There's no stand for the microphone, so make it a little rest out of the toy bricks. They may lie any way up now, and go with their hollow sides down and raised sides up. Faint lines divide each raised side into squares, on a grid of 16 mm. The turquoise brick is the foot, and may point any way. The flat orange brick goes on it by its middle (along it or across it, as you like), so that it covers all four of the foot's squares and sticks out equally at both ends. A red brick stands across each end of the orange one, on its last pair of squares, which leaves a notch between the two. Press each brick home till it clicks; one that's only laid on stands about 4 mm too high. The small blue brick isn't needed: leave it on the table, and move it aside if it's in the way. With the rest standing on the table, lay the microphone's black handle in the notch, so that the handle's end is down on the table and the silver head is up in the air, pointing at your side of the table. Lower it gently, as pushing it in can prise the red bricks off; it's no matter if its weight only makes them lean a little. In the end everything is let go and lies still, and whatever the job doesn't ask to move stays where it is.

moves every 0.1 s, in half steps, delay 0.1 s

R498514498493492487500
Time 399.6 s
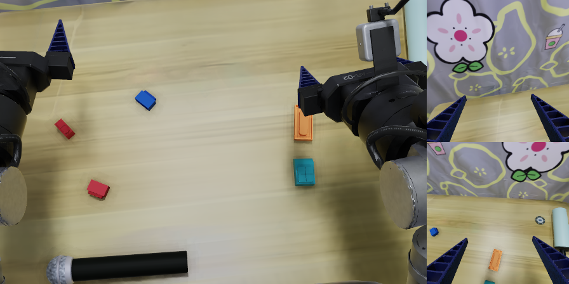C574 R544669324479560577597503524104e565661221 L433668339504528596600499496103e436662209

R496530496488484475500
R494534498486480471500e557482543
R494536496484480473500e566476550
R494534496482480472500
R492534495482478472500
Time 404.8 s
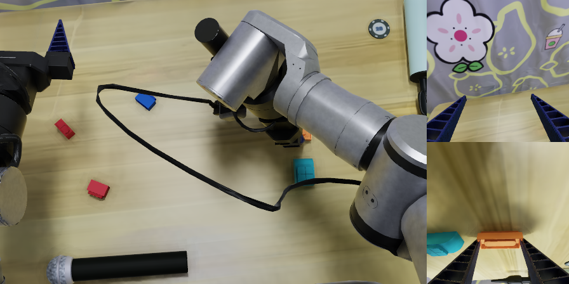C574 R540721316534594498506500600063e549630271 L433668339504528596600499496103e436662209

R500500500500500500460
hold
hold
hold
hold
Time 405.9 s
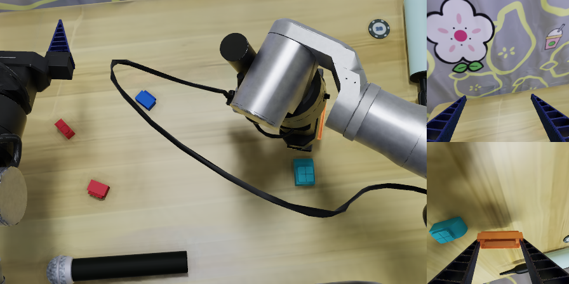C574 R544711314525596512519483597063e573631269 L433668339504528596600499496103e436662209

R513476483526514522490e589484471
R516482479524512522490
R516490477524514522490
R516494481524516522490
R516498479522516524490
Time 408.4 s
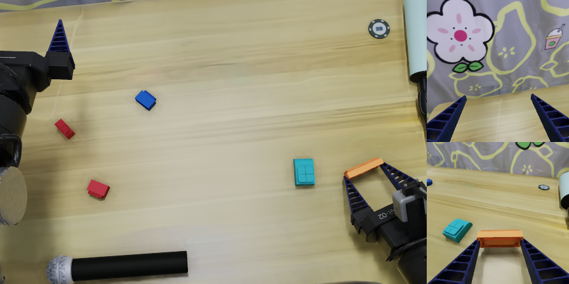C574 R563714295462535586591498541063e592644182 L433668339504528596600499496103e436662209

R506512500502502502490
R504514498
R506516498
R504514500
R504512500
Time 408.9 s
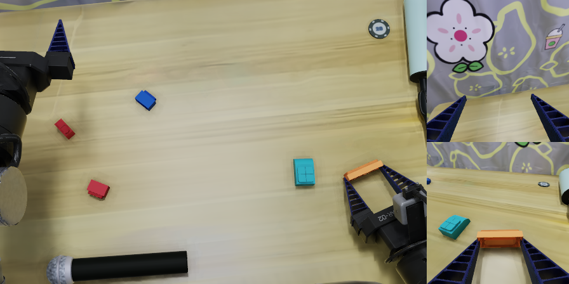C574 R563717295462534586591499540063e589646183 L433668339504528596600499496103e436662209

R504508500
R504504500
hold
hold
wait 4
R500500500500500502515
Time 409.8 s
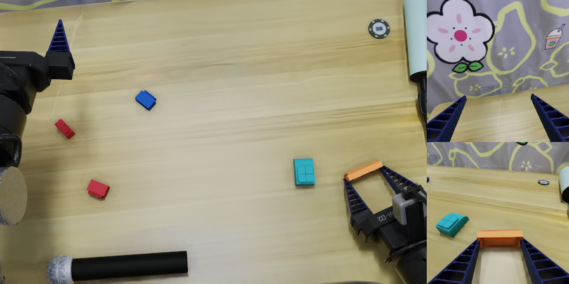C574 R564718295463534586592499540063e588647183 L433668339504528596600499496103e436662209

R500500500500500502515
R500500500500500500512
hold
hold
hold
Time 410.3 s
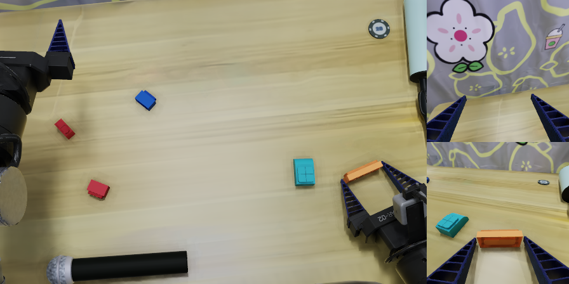C574 R564719295462534586592500540076e590646185 L433668339504528596600499496103e436662209

hold
R500498500486500495500
R500496500473500488500
R490492499469496485500
R482494497469496487500
R484496497469494485500
R486498497467494487500
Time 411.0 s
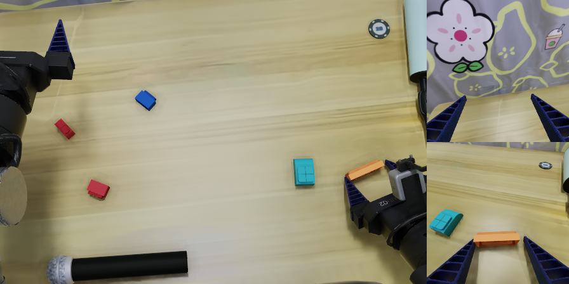C574 R565718295469558575592500538076e612631200 L433668339504528596600499496103e436662209

R490498499467496485500
R490498499467496485500
R490496499467496485500
R496496504469498485500
R496496504469498485505
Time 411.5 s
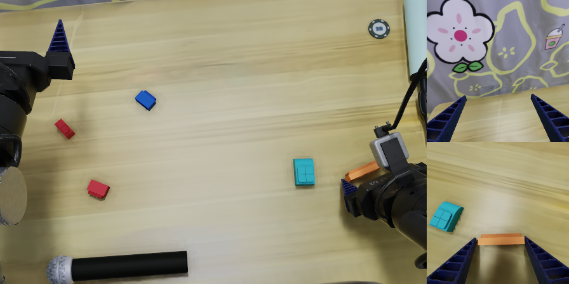C574 R564719294477583552592501539076e620616230 L433668339504528596600499496103e436662209

R500496504469498485505
R501496508469500485505
R501496508467500485500
R502496506467500485500
R503498508469500483500
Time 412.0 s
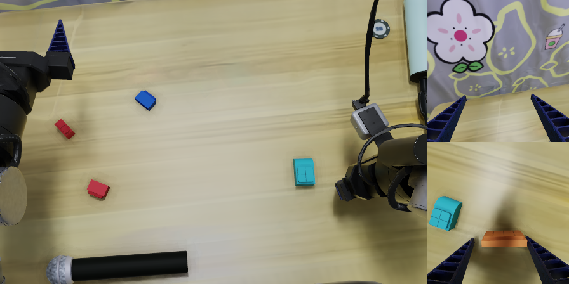C574 R563718294489597523592501540083e613613248 L433668339504528596600499496103e436662209

R502498506469500483500
R504498506469500485500
R504498506469500485500
R505498506467502483500
R504498506467502483500
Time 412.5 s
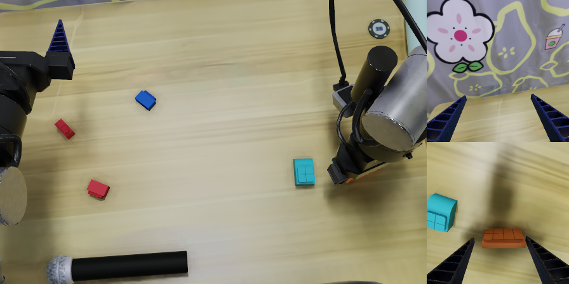C574 R563718293502600492591501540083e599618261 L433668339504528596600499496103e436662209

R505498506467502485500
R504498504469502485500
R506498504469504483500
R506498502473502486500
R506498502479504488500
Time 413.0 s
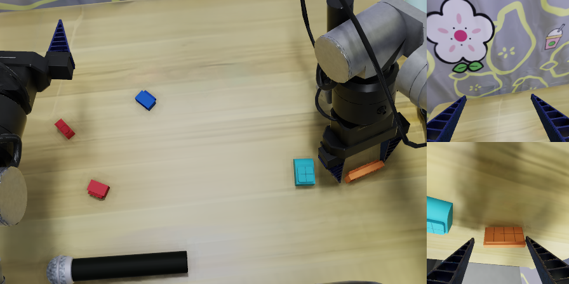C574 R563717294515592463591501541083e577623272 L433668339504528596600499496103e436662209

R506498502489504493500
R506498502
R508498501
hold
hold
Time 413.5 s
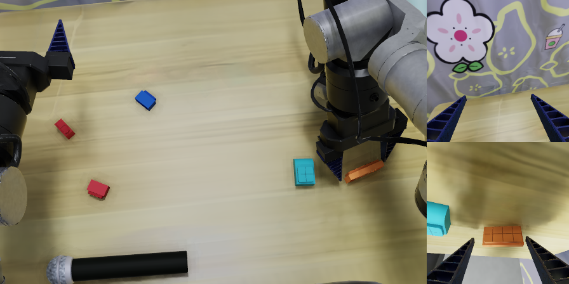C574 R563717294518588456592501539083e563625275 L433668339504528596600499496103e436662209

R504506498500500498494
R506510496500500498494
R504512496
R506512496
R506512498
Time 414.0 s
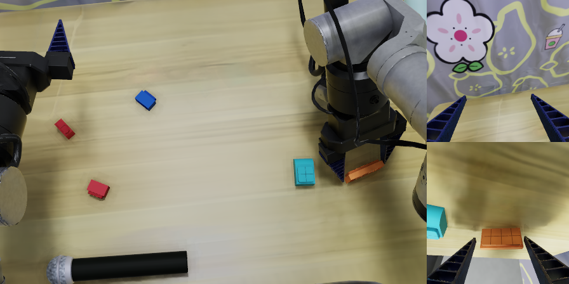C574 R564719294518588457592500539078e563625274 L433668339504528596600499496103e436662209

R506510498
R504506498500502500460
R502504498500500500460
R500502500500500500460
R498502500500500500460
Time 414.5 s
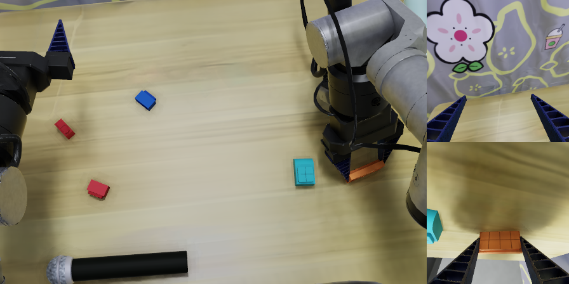C574 R565720294518588456592500539063e561626274 L433668339504528596600499496103e436662209

R498502500500500500460
hold
Re510498501
Re510498501
Re510498501
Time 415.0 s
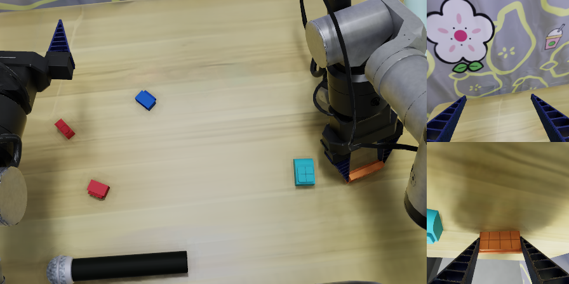C574 R565720293518588456592500539063e561626274 L433668339504528596600499496103e436662209

Re510498501
Re512500499
Re512500499
Re512500499
Re512500499
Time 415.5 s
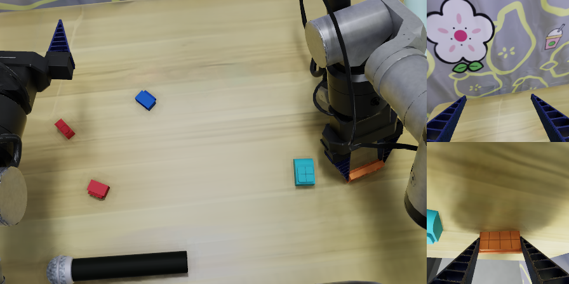C574 R565720294519588456592500539063e562625274 L433668339504528596600499496103e436662209

R486474503509500507490e584476499
R471446506517500509490e629456496
R457434509527494516490e631448489
R439444509532492521490e604454482
R439454509535492519490
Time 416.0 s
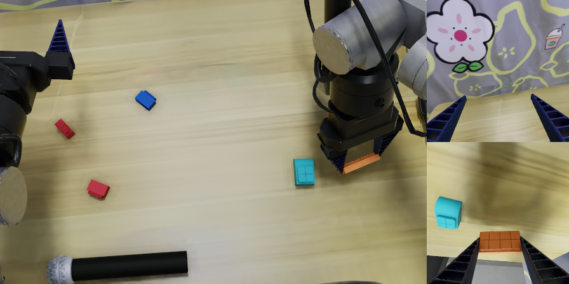C574 R559711296512594469593501538063e580619273 L433668339504528596600499496103e436662209

R441462511533494519490
R443472511533494519490
R447480512533496517490
R445488510533496517490
R445492514535496517490
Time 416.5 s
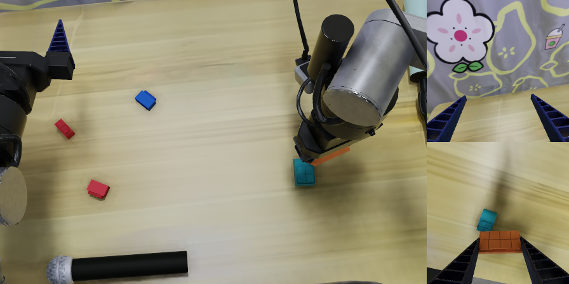C574 R545704299496600500591503541063e595613267 L433668339504528596600499496103e436662209

R445496512533496517490
R445496510533496517490
R445498508533496517490e514532473
R447498506533496517490e510540471
R443496507533498517490
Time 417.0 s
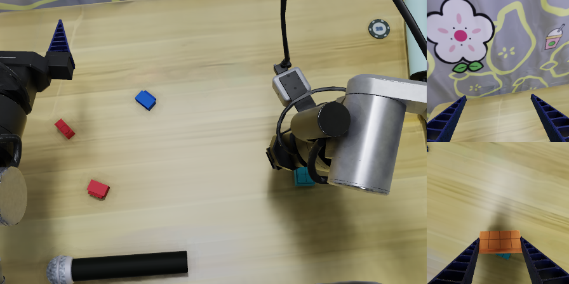C574 R531704303481593531590503544063e600618262 L433668339504528596600499496103e436662209

R443496509533498517490
R443504507533498517490
R447512506531498515490
R448524504531498515490
R449532508533500515490
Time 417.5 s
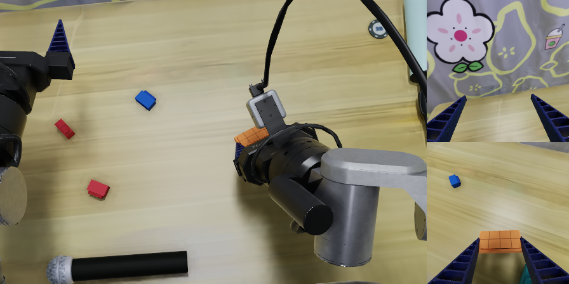C574 R515704307467574558588502547063e598631254 L433668339504528596600499496103e436662209

R455542506531500515490
R461542507527500512490
R480532504516502505490
R486528503510502505490e479534462
R487524509512500505490e479532462
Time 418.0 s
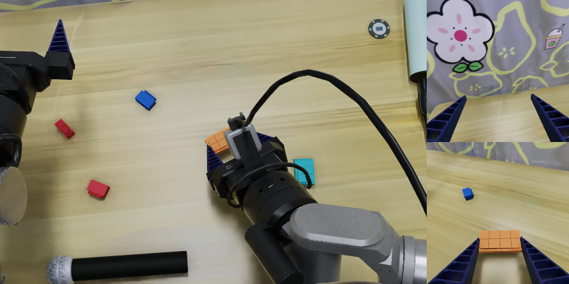C574 R504712308459555573588501548063e591646242 L433668339504528596600499496103e436662209

R494528505510502503490
R497520510510502503490
R498512506
R504510506
R501508508
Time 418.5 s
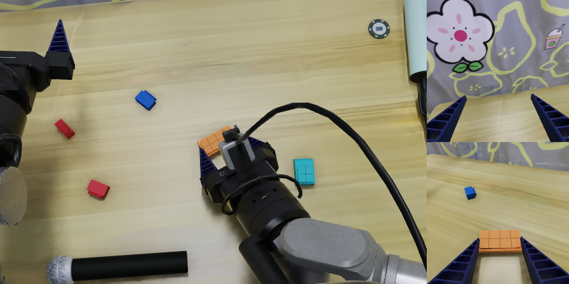C574 R501718309457549576588501548063e587652235 L433668339504528596600499496103e436662209

R504510506
R504508506
R502508506504502500490
R501508508
R504508504
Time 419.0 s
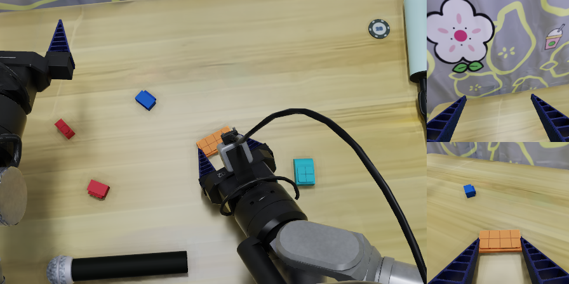C574 R501720309457548577588501548063e585653234 L433668339504528596600499496103e436662209

R505500506
R506500504
R506500504
R506500504
R506500504
R504500504
hold
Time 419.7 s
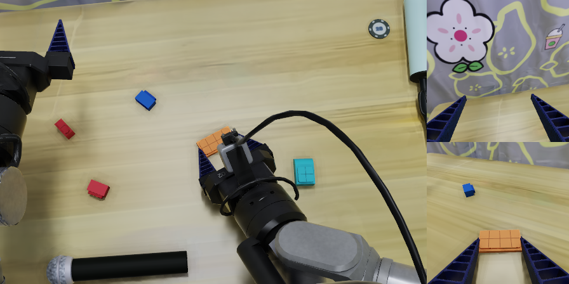C574 R501721309458547577588500548063e584653234 L433668339504528596600499496103e436662209

hold
hold
R502500502500500500515
R502500500500500500515
R500498500500500500512
hold
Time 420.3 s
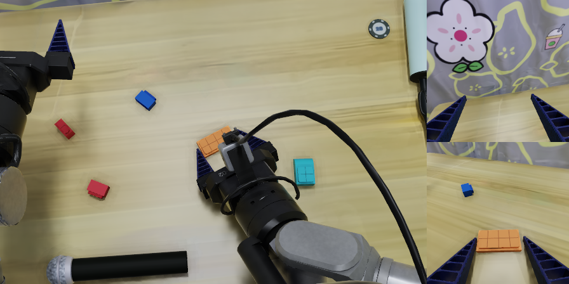C574 R502721310458547577588500547076e585653234 L433668339504528596600499496103e436662209

hold
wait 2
R506464496496502500500
R515428493490504499500
R521414490484506499500
R529422484478508498500
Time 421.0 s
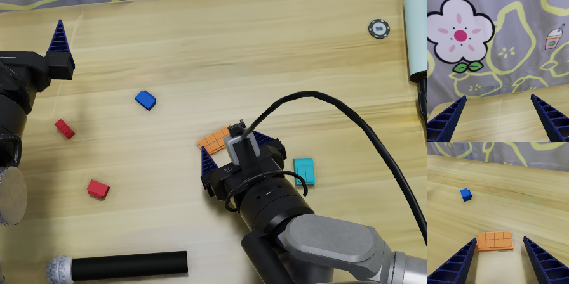C574 R505713308461553575589502545076e590649237 L433668339504528596600499496103e436662209

R539440483474512498494
R544454481474514496494
R546472480474514496489e519476514
R548484482472516496492
R552494482472518494489
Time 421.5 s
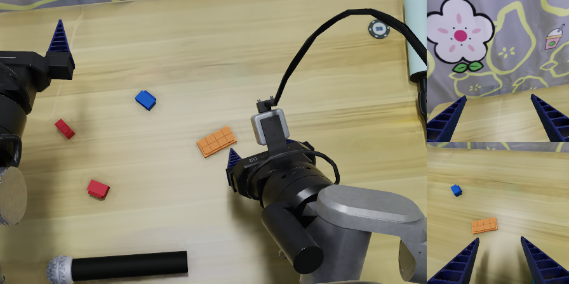C574 R517703302472573563594508532066e597640244 L433668339504528596600499496103e436662209

R549492486475518492492
R550500482475518490494
R549506484477518490500
R529506492486512495500
R524510498490510495500e498506496
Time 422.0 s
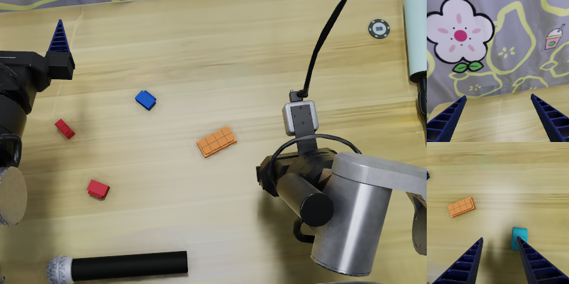C574 R529704296487588547599506515055e599636247 L433668339504528596600499496103e436662209

R527516490488512495500e496508496
R527516490488512495500
R523514492490508495500
R512506499496504498500
R508506499496504498500
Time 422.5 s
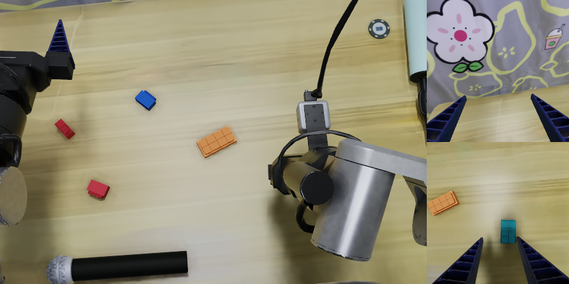C574 R535707294494592539600503507055e599636247 L433668339504528596600499496103e436662209

R510508497494506498500
R510508499496506498500
R508506499496504498500
R508508499496504498500
R508506499496504498500
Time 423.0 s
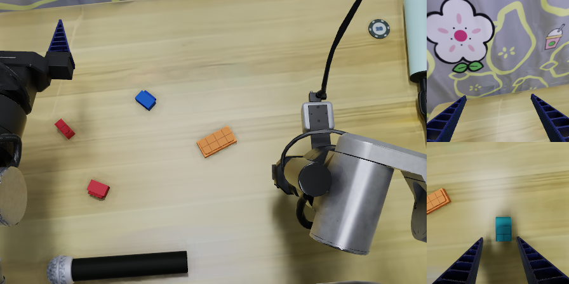C574 R538709293498593536600501504055e598637247 L433668339504528596600499496103e436662209

R508506499
R504504500
hold
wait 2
R504518502500502500492
R504534504500502500492
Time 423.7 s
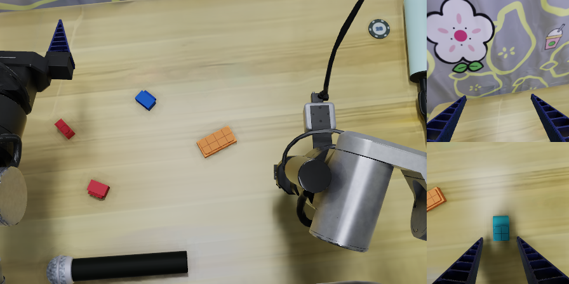C574 R539710293499594535600500502053e598637247 L433668339504528596600499496103e436662209

R502536498498500500495
R502528498
R500524500
R500520498
R500516496
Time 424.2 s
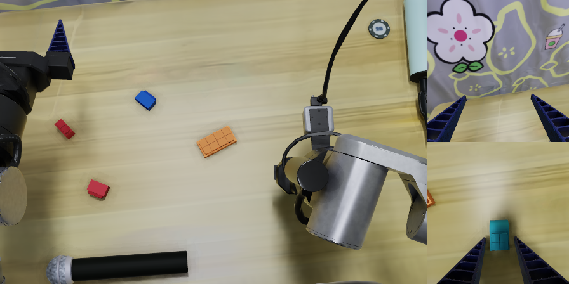C574 R540717294499594535600500502047e597639246 L433668339504528596600499496103e436662209

R500514498
R498514498
R498514498
R498514496
R498508498
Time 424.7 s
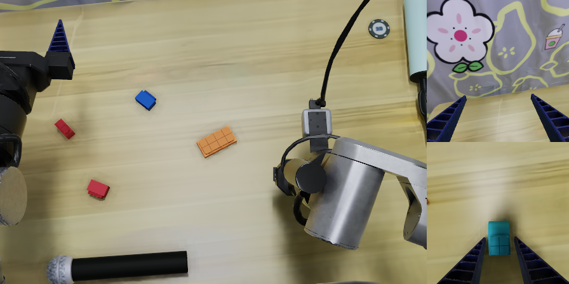C574 R540721294499594534600500501047e597640245 L433668339504528596600499496103e436662209

R498504498498500500460
R498502498500498500460
R498500500500498500468
R498500498500500500470
R500500498500500500470
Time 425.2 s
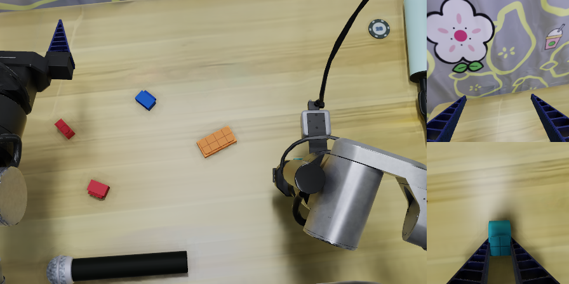C574 R540721294499594534600500502031e596640245 L433668339504528596600499496103e436662209

R500500498500500500470
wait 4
R482464497
R465426491
R438416493
R427430488500502502490
